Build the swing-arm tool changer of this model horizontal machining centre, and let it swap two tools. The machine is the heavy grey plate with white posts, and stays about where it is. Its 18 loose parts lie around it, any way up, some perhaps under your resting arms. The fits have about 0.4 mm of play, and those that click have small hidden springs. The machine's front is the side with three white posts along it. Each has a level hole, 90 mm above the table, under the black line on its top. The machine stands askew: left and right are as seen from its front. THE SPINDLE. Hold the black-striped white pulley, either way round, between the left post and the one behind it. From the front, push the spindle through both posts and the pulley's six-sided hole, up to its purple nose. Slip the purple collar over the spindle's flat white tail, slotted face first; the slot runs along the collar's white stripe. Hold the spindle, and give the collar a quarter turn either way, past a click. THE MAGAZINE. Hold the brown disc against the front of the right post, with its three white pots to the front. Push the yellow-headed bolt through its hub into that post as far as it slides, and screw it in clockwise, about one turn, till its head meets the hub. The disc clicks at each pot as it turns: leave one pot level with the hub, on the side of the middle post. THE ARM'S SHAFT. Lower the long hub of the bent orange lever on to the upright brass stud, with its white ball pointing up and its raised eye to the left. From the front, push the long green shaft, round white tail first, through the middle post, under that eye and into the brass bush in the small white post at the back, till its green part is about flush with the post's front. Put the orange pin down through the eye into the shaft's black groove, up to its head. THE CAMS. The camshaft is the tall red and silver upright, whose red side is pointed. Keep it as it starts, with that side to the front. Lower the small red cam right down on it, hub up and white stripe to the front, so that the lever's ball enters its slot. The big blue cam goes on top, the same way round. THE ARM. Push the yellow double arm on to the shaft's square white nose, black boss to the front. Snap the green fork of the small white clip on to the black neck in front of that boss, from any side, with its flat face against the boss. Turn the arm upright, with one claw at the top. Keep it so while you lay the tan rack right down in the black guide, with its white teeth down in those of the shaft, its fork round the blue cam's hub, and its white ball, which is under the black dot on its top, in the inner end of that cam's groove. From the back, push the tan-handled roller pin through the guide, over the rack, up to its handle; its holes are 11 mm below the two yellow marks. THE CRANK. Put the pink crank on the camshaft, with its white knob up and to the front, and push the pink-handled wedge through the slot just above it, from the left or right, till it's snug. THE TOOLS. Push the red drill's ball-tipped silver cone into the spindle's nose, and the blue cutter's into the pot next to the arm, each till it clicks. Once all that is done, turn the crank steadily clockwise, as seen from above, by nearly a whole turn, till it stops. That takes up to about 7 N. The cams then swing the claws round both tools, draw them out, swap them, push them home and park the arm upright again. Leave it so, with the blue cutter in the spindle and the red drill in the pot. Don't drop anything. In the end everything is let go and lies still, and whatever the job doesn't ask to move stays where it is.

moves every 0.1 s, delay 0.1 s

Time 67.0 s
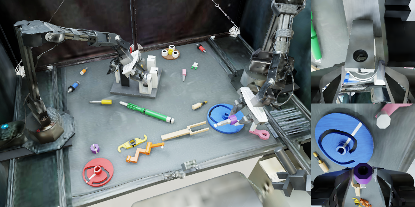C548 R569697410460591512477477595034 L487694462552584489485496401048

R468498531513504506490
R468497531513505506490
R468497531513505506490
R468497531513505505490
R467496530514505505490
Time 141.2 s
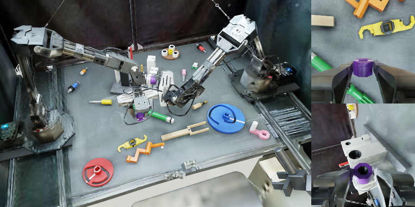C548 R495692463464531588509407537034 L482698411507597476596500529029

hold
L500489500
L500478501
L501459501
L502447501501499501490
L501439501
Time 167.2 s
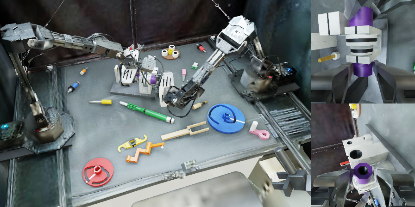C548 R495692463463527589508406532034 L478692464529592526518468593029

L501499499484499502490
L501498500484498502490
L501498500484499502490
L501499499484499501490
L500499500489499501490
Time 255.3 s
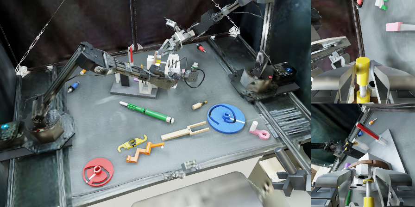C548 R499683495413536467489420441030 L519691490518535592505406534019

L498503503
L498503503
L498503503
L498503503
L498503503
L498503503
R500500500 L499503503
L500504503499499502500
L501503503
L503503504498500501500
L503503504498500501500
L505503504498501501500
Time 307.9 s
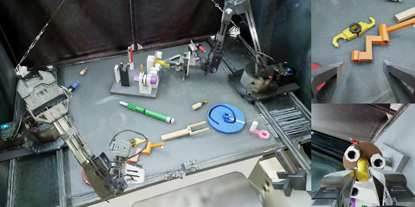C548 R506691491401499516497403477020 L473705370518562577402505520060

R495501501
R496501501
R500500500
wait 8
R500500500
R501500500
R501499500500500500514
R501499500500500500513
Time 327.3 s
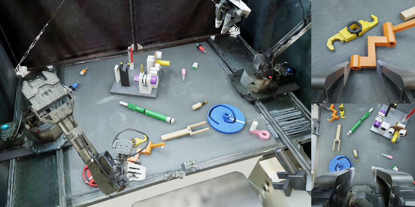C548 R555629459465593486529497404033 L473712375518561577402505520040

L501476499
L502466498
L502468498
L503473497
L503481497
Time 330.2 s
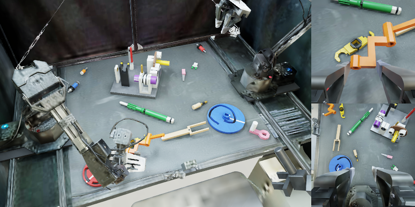C548 R555629459465593486529497404033 L473697375518561577402505520040

L501458500
L502446498
L501438499
L501437500
L501436500
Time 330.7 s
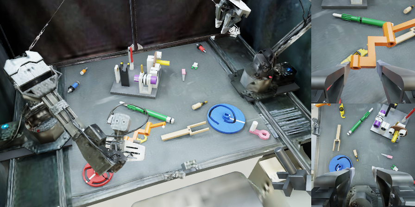C548 R555629459465593486529497404033 L474672375518562577402504520040

L501436500
L500440504499498500490
L500445507498496500490
L500456515495494501490
L500465521492492502490
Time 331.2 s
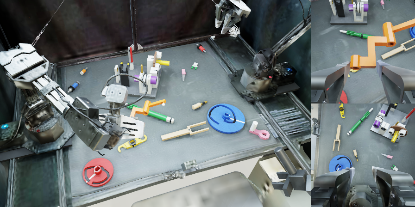C548 R555629459465593486529497404033 L473650377515564575402503517040

L501478529489490502490
L502487533487488503490
L502495536485487502490
L501499538483486502490
L501501538483485500490
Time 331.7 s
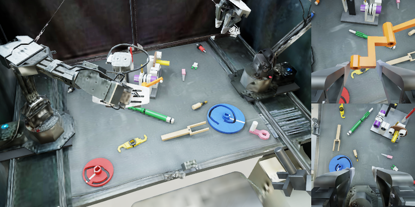C548 R555629459465593486529497404033 L473643394498580561400500496040

L502502537483485500490
L503503536483486498490
L503503535483486497490
L503502535483485496490
L503502535484485495490
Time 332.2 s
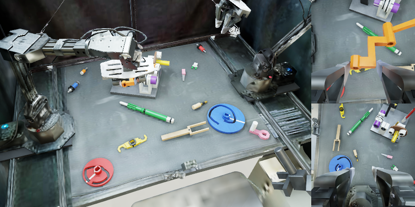C548 R555629459465593486529497404033 L473644409490591539403499476040

L504502534484485494490
L505502534485485493490
L505503534485484493490
L505503534485484492490
L505502533486484491490
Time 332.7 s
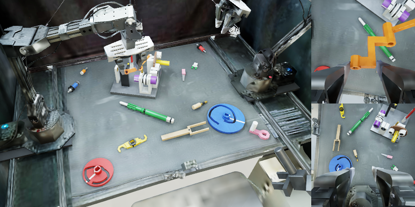C548 R555629459465593486529497404033 L473645426492599513413500451040

L505502533487484490490
L506501532488484489490
L506502533488484489490
L506502533488483489490
L505502533489483489490
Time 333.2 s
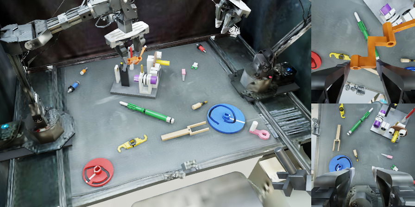C548 R555629459465593486529497404033 L474644439505600496425502434040

L506503533489482488490
L506504533489482488490
L506506532490482488490
L506506532490482488490
L506507532491482488490
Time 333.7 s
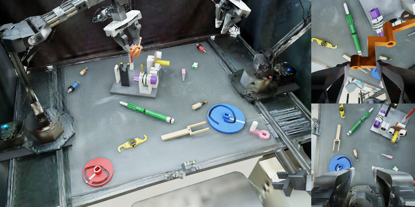C548 R555629459465593486529497404033 L475644453526596487444504417040

L506506532491482488490
L506507533491481488490
L506506533491481487490
L506508532492481487490
L506509531492482487490
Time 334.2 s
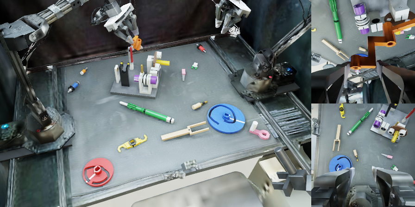C548 R555629459465593486529497404033 L476644467548587488468504405040

L506517528493484489490
L505524525494486490490
L505534518495489493490
L505541514496491494490
L504533508497494497490
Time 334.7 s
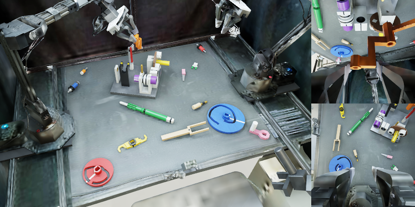C548 R555629459465593486529497404033 L477652476561579494486503401040

L503534504497496499490
L502535502497498500490
L502537501497498500490
L502533502497498500490
L502525502497498500490
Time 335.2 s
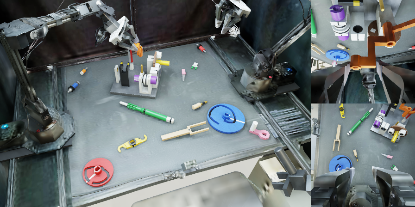C548 R555629459465593486529497404033 L478663477562579495488503401040

L501522501497498500490
L501521501497498500490
L502520501497498500490
L502519501497499500490
L501517500497499500490
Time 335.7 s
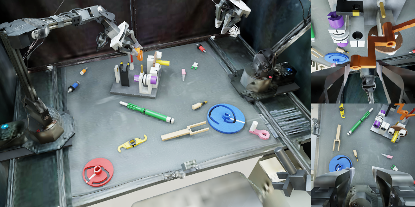C548 R555629459465593486529497404033 L478668477562578495488503401040

L501516500497498500490
L501515501497498500490
L502514501497498500490
L501514501497499501490
L501514501497498501490
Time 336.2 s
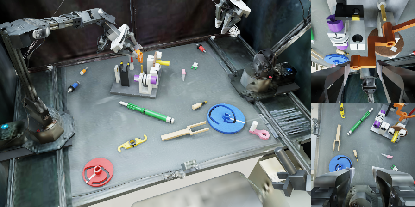C548 R555629459465593486529497404033 L478670477562578495488503401040

L501512500497499501490
L501510500
L501510500
L501510500
L501510500
L501510500
L501510500
L501510500
L501507500
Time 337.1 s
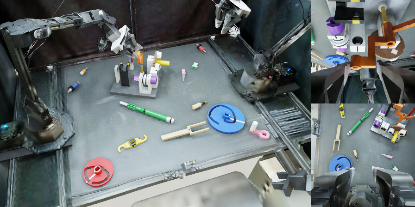C548 R555629459465593486529497404033 L478672477561579494488501401040

L501504500
hold
hold
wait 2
L500500500501498498490
L501499500502497496490
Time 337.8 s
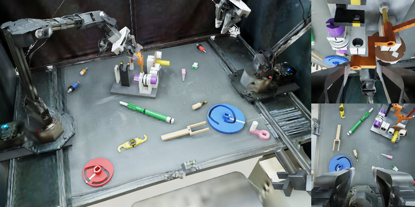C548 R555629459465593486529497404033 L478674477562578494490500401040

L500498500502498497490
L500494500
L500493500
L500494500
L500494500
L500494500
L500494500
L500494500
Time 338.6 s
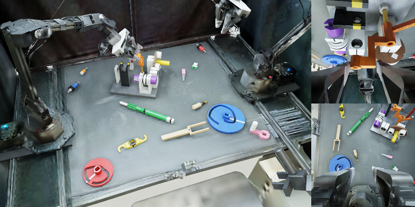C548 R555629459465593486529497404033 L478674477563577495492501400040

L500494500
L500495500
L500495500
L500496500
L500496500
L500496500
L500498500
hold
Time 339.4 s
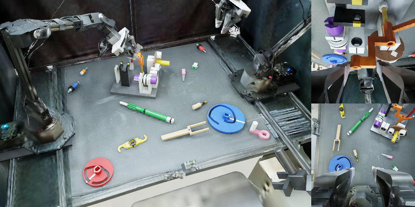C548 R555629459465593486529497404033 L478673477564577496492502400040

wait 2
L500500500
L500502500
L500503500
L500504500
L499504500
L500503500
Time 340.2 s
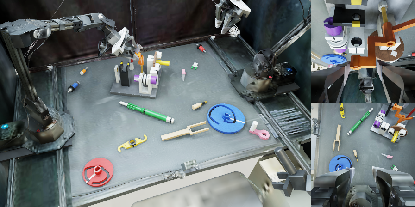C548 R555629459465592486529497404033 L478674477564577496491502400040

L500503500
L500502501
hold
L499502500
L499502500
L500502500
L500502500
L500502500
L500503499
L500502500
L500502500
L500502500
L500502500
L500502500
L500503500
L500504500
L499505500
L500504500
L500503500
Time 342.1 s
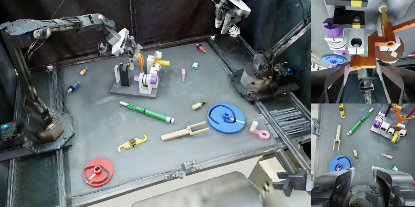C548 R555629459465592486529497404033 L478674477564577496492502400040

L500503501
L500503500
L500503500
L500503500
L500503500
L500503500
L500503500
L500503500
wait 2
L500502500
L500504500
L500504500
hold
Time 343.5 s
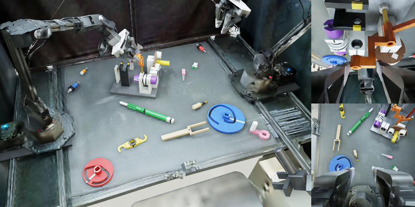C548 R555629459465592486529497404033 L478675477564577496491502400040

hold
hold
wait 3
L500502501500500500504
L500503501
L500504501
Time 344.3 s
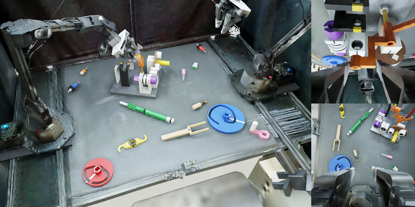C548 R555629459465592486529497404033 L478676477564577495491501400040

L500505501
L500505501
L500505500
L500505500
L500506500
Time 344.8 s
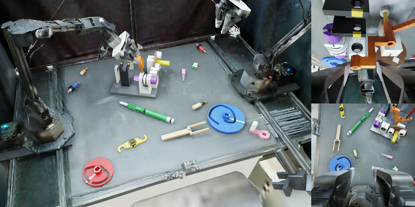C548 R555629459465592486529497404033 L478678477564577496491502400040

L500505500
L500506501
L500507501
L499507500
L499506500
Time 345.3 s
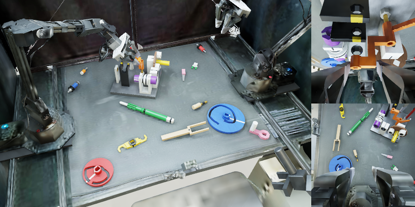C548 R555629459465592486529497404033 L479680477564577496491502400040

L499507500
L500500500
L500500500
hold
hold
L500500499
L500501498
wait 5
L500501499
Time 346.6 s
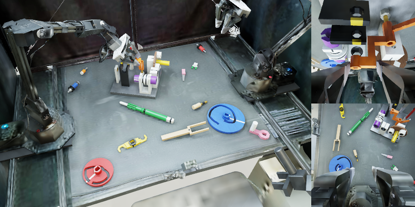C548 R555629459465592486529497404033 L479681477564577496491502400040

L500502499
L500501498
L500501498
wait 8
L500501500
hold
hold
hold
hold
hold
L500501501
L499503500
L498503501499500501500
L498504500
L498504500
L498504500
L498504500
L498504500
L498504500
L498504500
L498504500
L498504500
L499504500
L499503500
L499503500
L500502501499501502500
hold
L500501501
L500501501
hold
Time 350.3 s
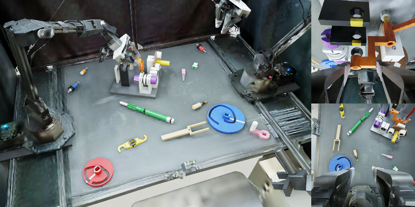C548 R555629459465592486529497404033 L479681477563577495491501400040

L499499501
L498499501
L498498501500500500500
L497496501
L497497500
L498496501
L498496501
L498496501
L497497500
L497497500
L498496501
L498496501
L497497500
L497497500
L498496501
L498496501
L497497500
L497497500
L498496501
L498496501
L498496501
L497497500
L497497500
L498496501
L498496501
L498498501
L498500500
L498500501
L498502500
L498503501
L498504501
L498503501
L500500500
hold
